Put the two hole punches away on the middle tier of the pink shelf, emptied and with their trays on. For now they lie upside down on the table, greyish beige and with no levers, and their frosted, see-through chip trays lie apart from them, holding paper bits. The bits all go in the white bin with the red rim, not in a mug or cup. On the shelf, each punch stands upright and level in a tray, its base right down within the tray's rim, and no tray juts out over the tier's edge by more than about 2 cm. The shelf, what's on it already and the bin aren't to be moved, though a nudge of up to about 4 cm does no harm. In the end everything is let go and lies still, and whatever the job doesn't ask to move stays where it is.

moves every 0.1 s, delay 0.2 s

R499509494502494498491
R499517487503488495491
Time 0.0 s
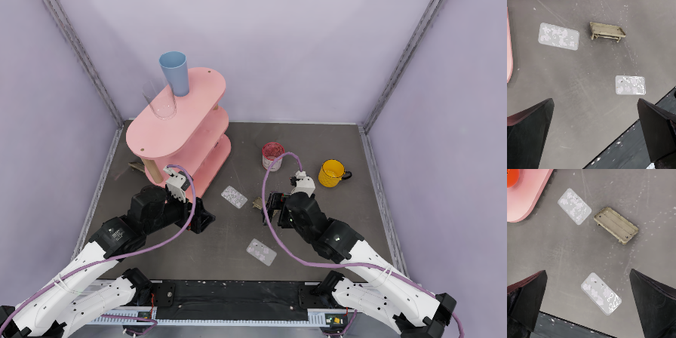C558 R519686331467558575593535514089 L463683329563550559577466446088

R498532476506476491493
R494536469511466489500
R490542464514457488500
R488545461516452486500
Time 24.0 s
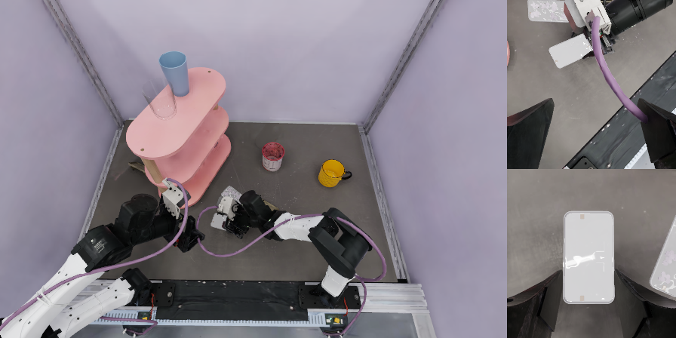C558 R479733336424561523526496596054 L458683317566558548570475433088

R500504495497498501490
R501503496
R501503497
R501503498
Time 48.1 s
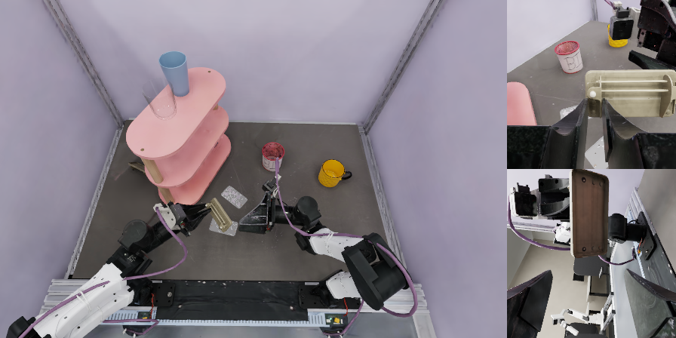C558 R493686319400495507496599512078 L466683331581493558559510420013

R501533502535502493500 L466559501461467526490
R488540507542505491500 L462542504462464529490
R480545513545507489500 L461529504464464530490
R477549518546509487500 L461526500465464531490
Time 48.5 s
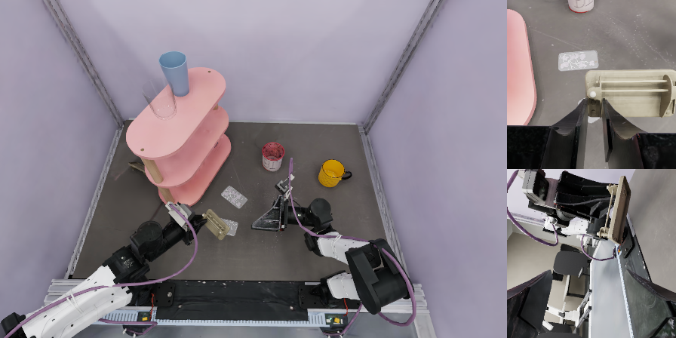C558 R500690320400496508499594534078 L461699329565528570574499432012

R479550523547510484500 L468533489467468529490
R482549526548510483500 L473539479469471528490
R484548527548509481500 L478540479477478521490
R485547528548508479500 L481534486485483515490
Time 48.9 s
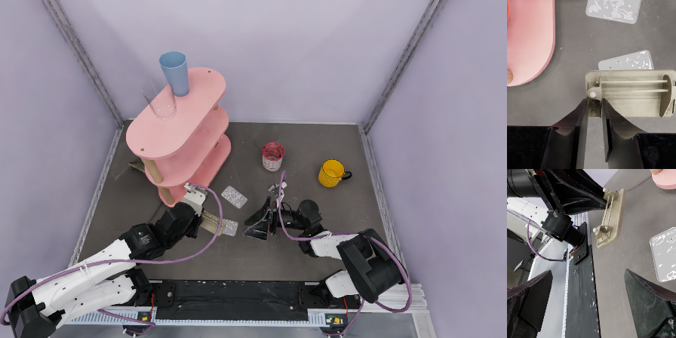C558 R493700322401500511508569572078 L457707331530567568590504456012

R487543525545506479500 L484524497493488509490
R490539522541505480500 L489517503497492505490
R492537519531504483500 L490510503499495504490
R493535516524503486500 L491506502500496503490
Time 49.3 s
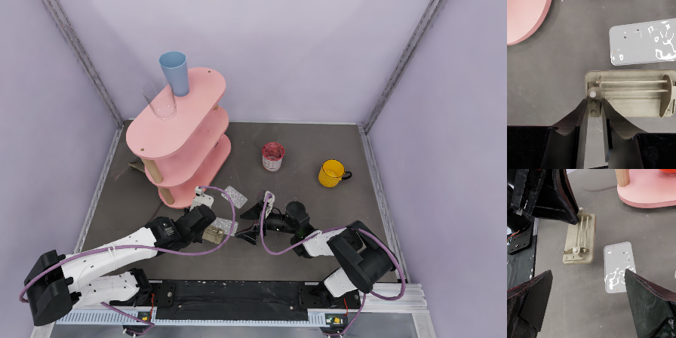C558 R488711328402509518520529594078 L455718327511580559594511467012

R494531512514502490500 L489504500500497504490
R493525510509502494500 L488504500499497504490
R495514507506501497500 L487504499499497505490
R496507506504501499500 L487505499499497505490
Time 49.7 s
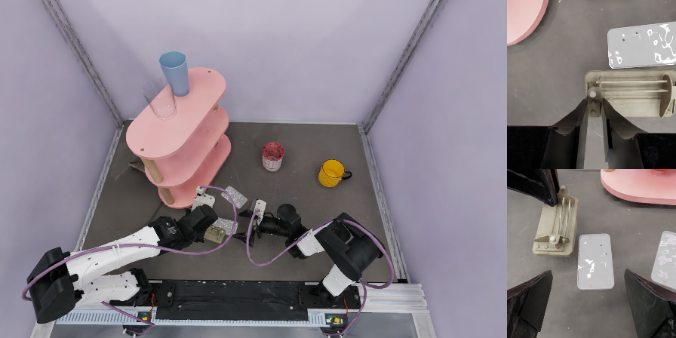C558 R486720331404517523524505597078 L455719328511580559594510468012

R497502504 L487505499499497505490
R497502503 L487505499499497505490
R498504502 L487505499499497505490
R498505501 L487505499499497505490
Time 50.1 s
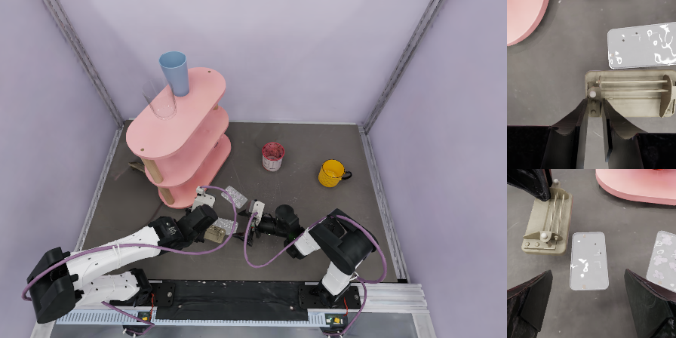C558 R485722332405517525525501597078 L456719328511580559594510468012

R498506500 L488504499499497504490
R498506501 L489503498499498504490
R498506500 L492502498498498503490
R498506500 L493502497498499503490
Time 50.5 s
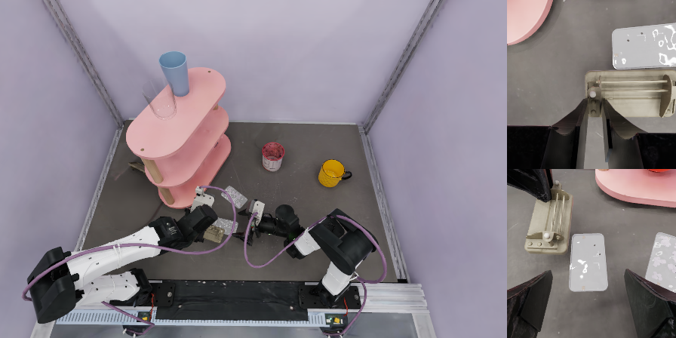C558 R485721332405517525525500597078 L454720328509580560595512470012

R498506500 L494502497
R498506500 L495501497
R498506500 L495501497
R498506500 L495501498
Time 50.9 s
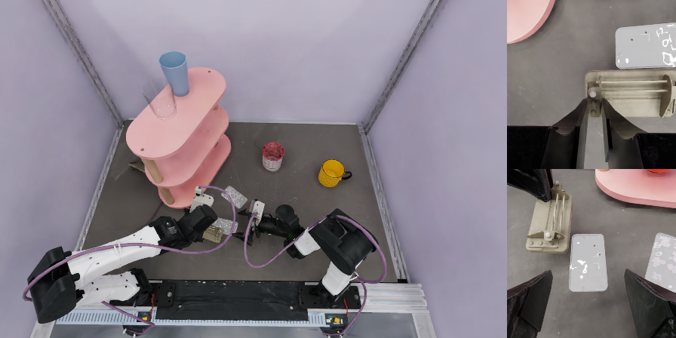C558 R485721332405516525525500597078 L454720328508580559595513471012

R498506500 L495500498
R499505500 L495500498
R500503500 L495500498
L495500498
L495500498
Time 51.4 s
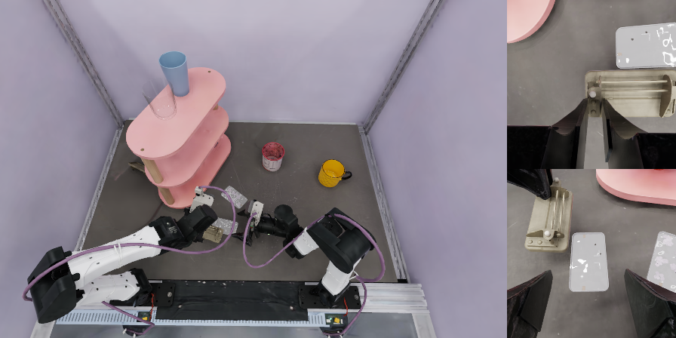C558 R485722332405517524525501597078 L453720328508580559595513471012

L496500498
L498499498
hold
hold
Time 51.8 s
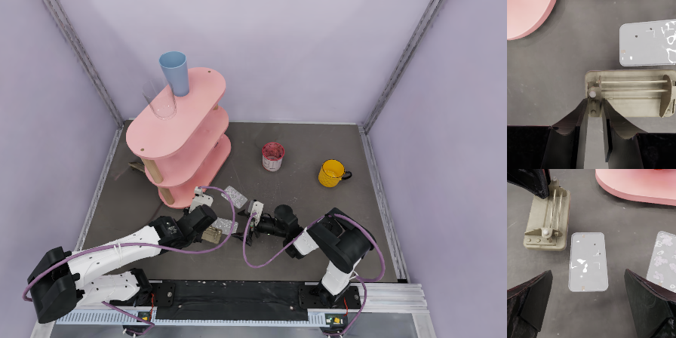C558 R485723332405518525525500597078 L452720328506581558595514471012

L501498501
L501498501
L502498501
R497509500 L502498501
R494516501 L501498501
R494515501 L502498501
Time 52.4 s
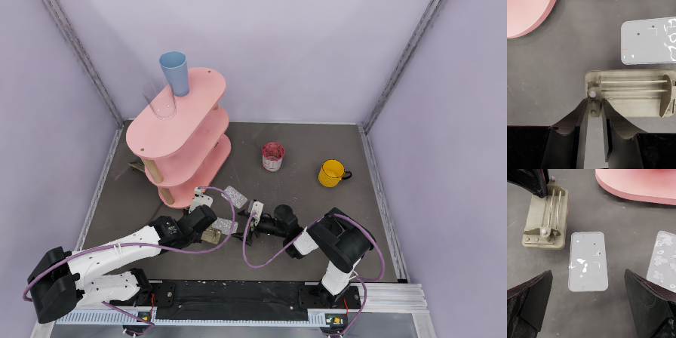C558 R485723333405518525525501597078 L452721328505581558595514471012

R493511501 L502498501
R493503503503499503500 L502498501
R492502504503499503500 L502498501
R494504502502499502500 L501498501
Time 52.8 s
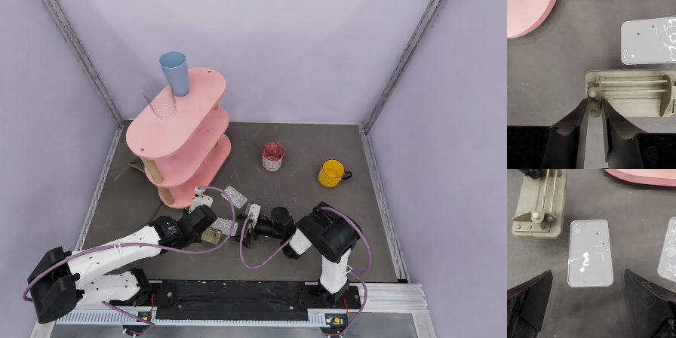C558 R484730332405521524525502597078 L452721328505581558595514471012

R495502501502500502500 L502498501
R495502500502500502500 L502498501
R496501501 L501498501
R496501501 L501498501
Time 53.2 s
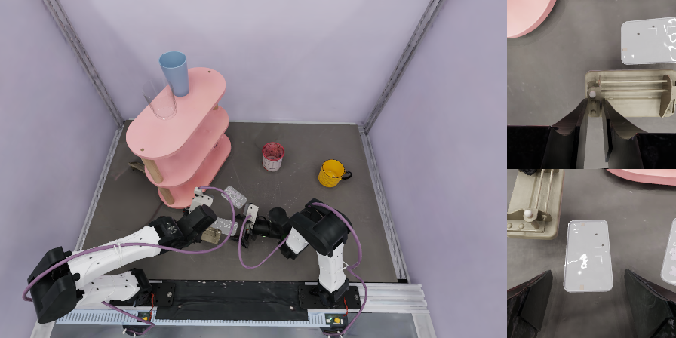C558 R482733333405520524525502597078 L452721328505581558595514471012

R496501502 L502498501
R496501501 L502498501
R497500500 L501498501
L501498501
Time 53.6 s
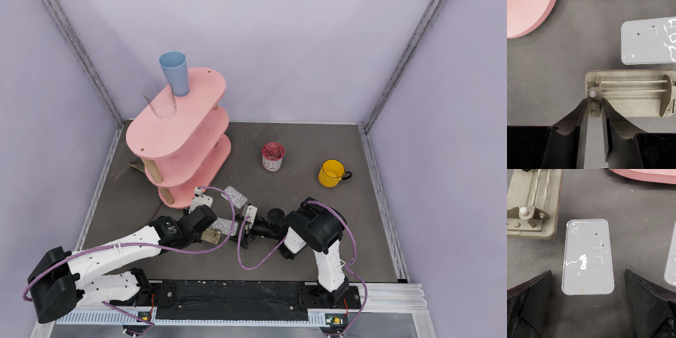C558 R481734333405520524525501597078 L452721328505581558595514471012

L502498501
L502498501
L502498501
L502498501
L501498501
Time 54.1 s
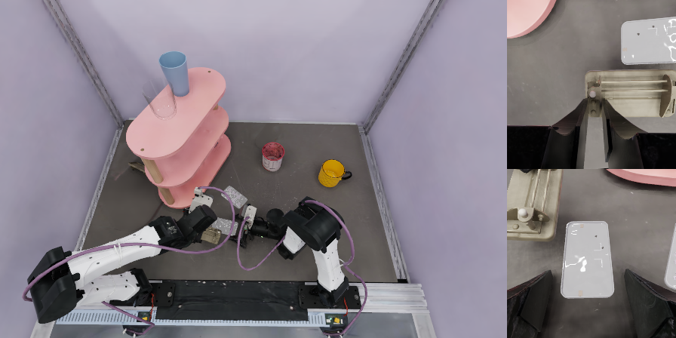C558 R480734334405519524525500597078 L452721328505581558595514471012

L501498501
L502498501
R501502499 L502498501
R501502499 L502498501
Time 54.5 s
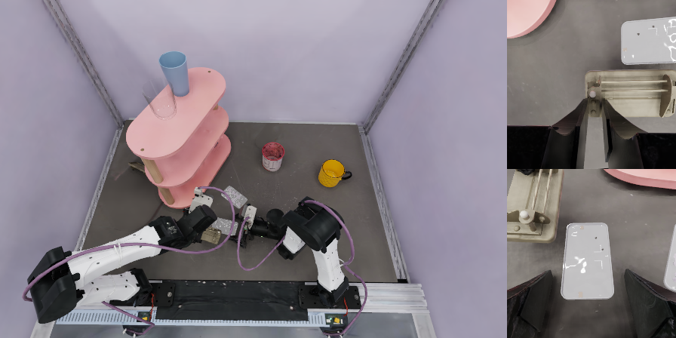C558 R480734334405518524525500597078 L452721328505581558595515471012

R501502499 L501498501
L501498501
L502498501
L502498501
